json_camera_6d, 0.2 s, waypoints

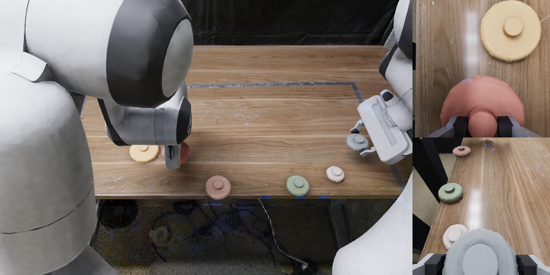R 442 11 851, -57 51 64, -2 -79 62, 62. L -89 30 869, 0 62 78, -2 -78 62, 26. Camera 781, 0 -62 -79
{"right": {"position": [0.442, 0.011, 0.851], "rotation": [-0.820, -0.340, -0.459, -0.018, -0.787, 0.616], "gripper": 0.062}, "left": {"position": [-0.089, 0.030, 0.869], "rotation": [-1.000, 0.012, -0.013, -0.017, -0.783, 0.622], "gripper": 0.026}}

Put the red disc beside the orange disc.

{"right": {"position": [0.442, 0.011, 0.851], "rotation": [-0.820, -0.340, -0.460, -0.018, -0.788, 0.615], "gripper": 0.020}, "left": {"position": [-0.104, 0.036, 0.882], "rotation": [-1.000, 0.010, -0.008, -0.013, -0.788, 0.615], "gripper": 0.000}}
